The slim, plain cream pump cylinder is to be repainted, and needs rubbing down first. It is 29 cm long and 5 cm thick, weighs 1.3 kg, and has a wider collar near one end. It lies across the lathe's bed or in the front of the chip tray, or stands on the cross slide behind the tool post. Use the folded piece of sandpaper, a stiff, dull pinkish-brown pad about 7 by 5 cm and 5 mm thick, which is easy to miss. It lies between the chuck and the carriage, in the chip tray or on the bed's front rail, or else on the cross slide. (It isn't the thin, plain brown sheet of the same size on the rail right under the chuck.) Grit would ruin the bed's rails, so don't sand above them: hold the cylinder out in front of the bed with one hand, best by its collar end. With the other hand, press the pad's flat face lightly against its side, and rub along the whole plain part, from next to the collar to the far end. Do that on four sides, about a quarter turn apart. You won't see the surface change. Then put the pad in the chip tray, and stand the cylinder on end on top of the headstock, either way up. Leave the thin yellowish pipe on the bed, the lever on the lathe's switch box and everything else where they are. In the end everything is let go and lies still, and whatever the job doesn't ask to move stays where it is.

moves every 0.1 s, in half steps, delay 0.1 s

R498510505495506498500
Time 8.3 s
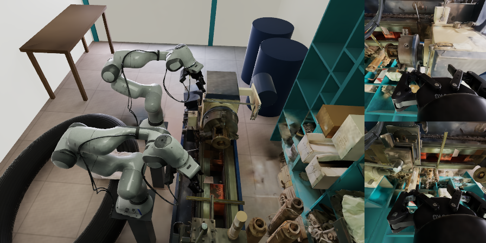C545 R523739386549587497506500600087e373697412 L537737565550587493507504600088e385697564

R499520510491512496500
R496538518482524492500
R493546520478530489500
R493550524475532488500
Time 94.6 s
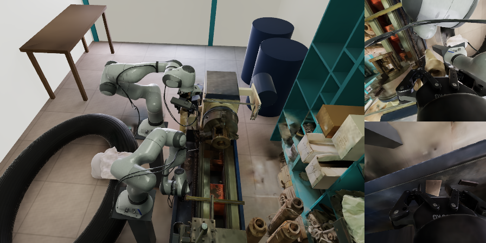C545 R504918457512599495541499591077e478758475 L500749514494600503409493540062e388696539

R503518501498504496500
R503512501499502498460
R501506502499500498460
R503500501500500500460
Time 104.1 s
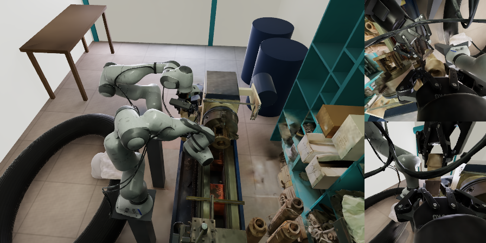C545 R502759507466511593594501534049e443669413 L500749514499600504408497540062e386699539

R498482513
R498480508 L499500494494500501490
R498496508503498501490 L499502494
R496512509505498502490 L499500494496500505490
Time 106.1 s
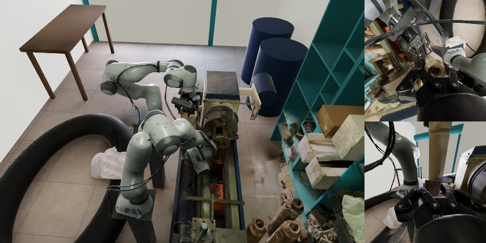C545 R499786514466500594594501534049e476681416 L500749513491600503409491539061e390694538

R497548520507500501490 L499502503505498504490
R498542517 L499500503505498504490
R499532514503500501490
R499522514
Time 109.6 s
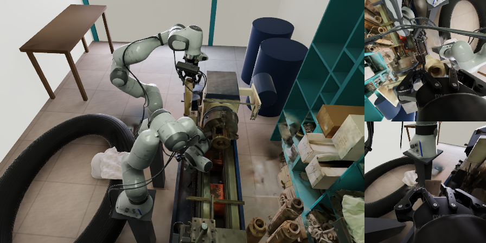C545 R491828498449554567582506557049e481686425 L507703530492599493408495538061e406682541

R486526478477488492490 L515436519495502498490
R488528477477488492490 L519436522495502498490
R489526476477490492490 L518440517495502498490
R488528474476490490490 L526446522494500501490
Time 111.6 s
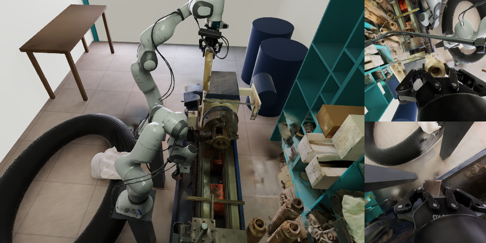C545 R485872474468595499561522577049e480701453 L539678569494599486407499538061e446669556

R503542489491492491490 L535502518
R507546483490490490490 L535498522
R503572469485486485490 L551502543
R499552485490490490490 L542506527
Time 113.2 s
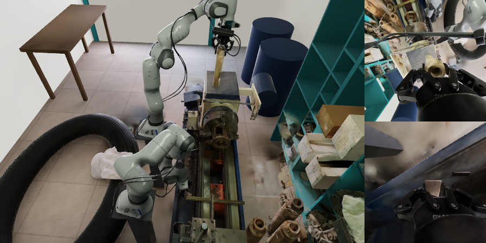C545 R504909458512599491557501582049e492745464 L558686589493599486407499538061e467671565

R504528507 L507508492
R503526501 L507508492
R501524497 L510508493
R503514501 L509506491
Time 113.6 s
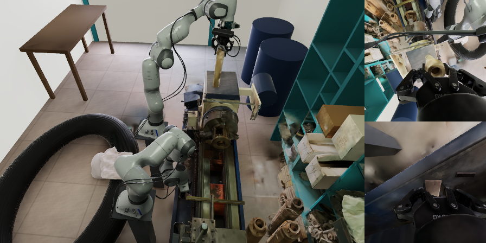C545 R505914458511599492557500582049e493750463 L558687590493599486407499538061e466671565

R501512502 L509506491
R500514500 L509506491
R500520500 L510508493
R502518499 L510508493
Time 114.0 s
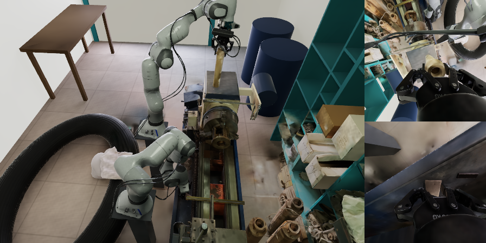C545 R505917458512599492557500582049e493753463 L558688589493599486407499538061e466671564

R500510500 L510508493
R498504501 L510508493
L510508493
L508508493
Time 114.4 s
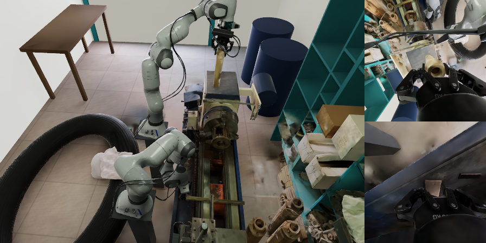C545 R506918458512599492557500582049e493754463 L559688589493599486408499538061e465671564

L507508496
L505508497
L505508497
L505508497
L505508497
L505508497
L505508497
L505508497
L505508497
L505508497
R500500500502500499526 L505508497500502500527
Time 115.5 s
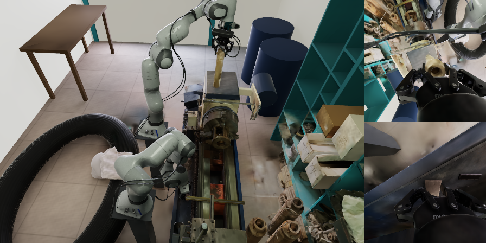C545 R505918458511599492557500582049e493755463 L559688589494599487408499538061e465671564

R500500500502500499526 L505508497500502500527
R502500499499500498526 L505508497498500501527
R500500500499500498519 L500504500498500501520
R499498503499500498510 L498498501500500500511
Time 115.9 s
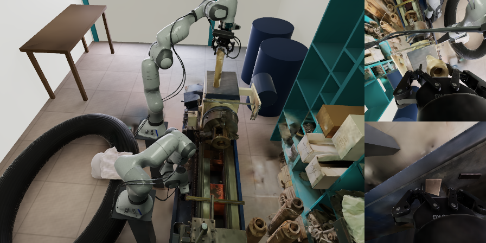C545 R505919458512599492557500582068e493755462 L560689588494599486408500539081e465671564

R500500500 L497496499
R503500496 L497500499
hold
hold
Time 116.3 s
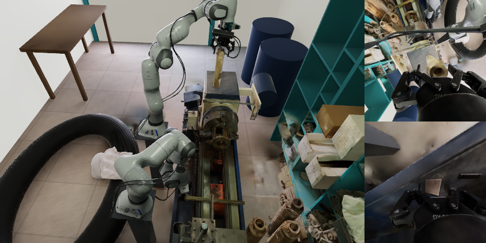C545 R505918458512599492557500582075e493754463 L559688588494599486408500539088e466671564

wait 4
R495460503 L500460500
R490420507 L500420500
R484392509 L503410501
R489434506 L503440501
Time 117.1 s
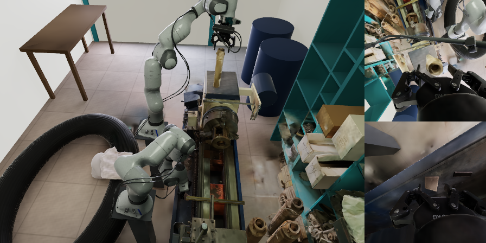C545 R505909459513599493557499582075e492747463 L559679588494599487408500539088e472673567

R489446501 L490456499500500496500
R496474497 L486472499
R497476499 L486482499
hold
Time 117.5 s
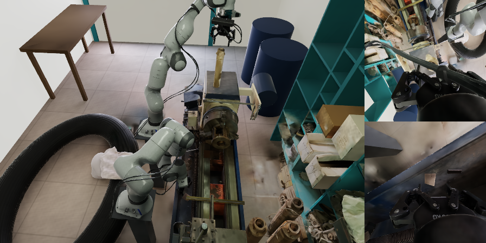C545 R503898460513599492557499582075e490735464 L557670588496599487408501538088e484679571

R499504498 L510508501
hold
L499494498
hold
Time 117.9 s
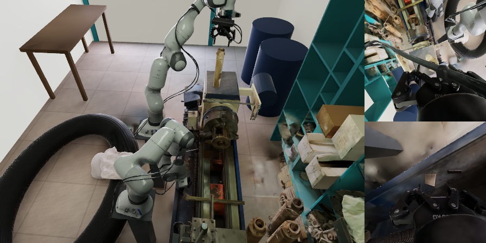C545 R503898460512599492557499582075e490735464 L558671588496599487408501539088e484679571

L503504501
hold
hold
hold
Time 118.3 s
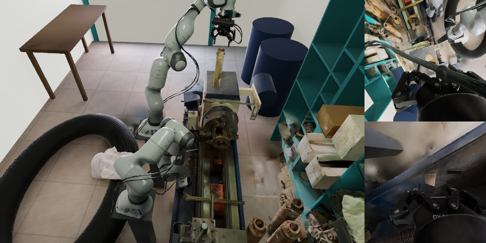C545 R503898460512599492557499582075e490735464 L558671588496599487408501539088e484679571

hold
hold
hold
hold
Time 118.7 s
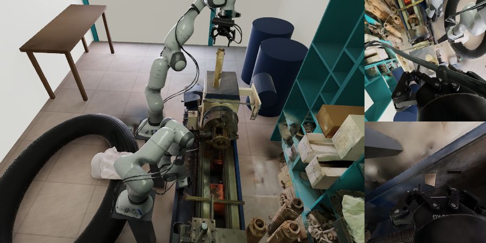C545 R503899460512599492557499582075e490735464 L558671588496599486408501539088e484679571

hold
hold
hold
hold
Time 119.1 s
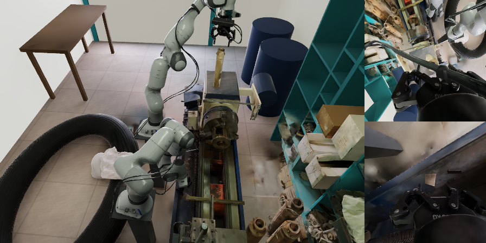C545 R503899460512599492557499582075e490735464 L558671588496599487408501539088e484679571

hold
hold
hold
hold
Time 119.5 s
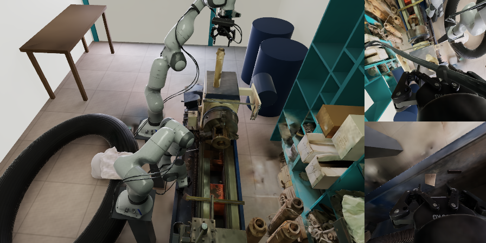C545 R503899460512599492557499582075e490735464 L558671588496599487408501539088e484679571

hold
hold
hold
hold
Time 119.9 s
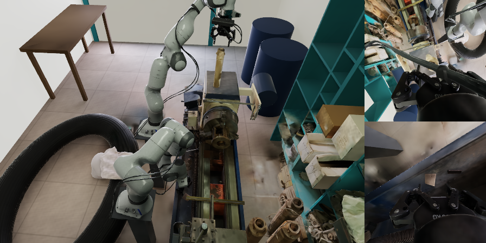C545 R503899460512599492557499582075e490735464 L558671588496599487408501539088e484679571

done
